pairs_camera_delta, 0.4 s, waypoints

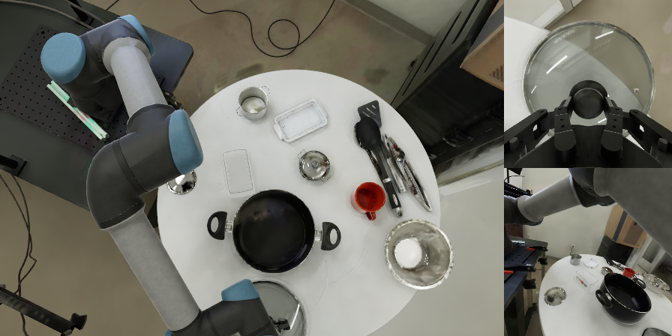R 35 452 1038, 1 22 97, -93 37 -8, 44. Camera 1179, 0 -23 -97

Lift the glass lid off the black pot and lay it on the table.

position x=-1 y=+0 z=+4 grip=-34
